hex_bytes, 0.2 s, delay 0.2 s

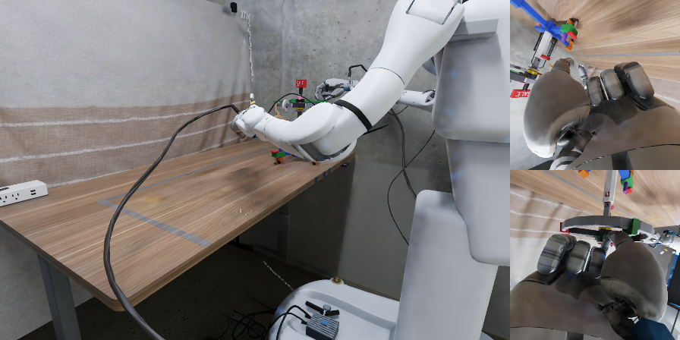R 300 34 1368, -65 75 -16, 71 51 -49, 0, tips -41 -157 227, -41 -161 226, -20 -142 134, 1 -143 131, 21 -149 123. L 17 150 1136, 48 65 59, -77 -1 64, 11, tips -61 154 216, -61 173 216, -32 149 122, -11 151 120, 9 157 112. Camera 329, 0 27 96, 100 0 0

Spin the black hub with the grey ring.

7C181680E8048267BEFFF800800800800800800800800800800800800800800800800800800800800800DCF800800800800800800800800800800800800800800800
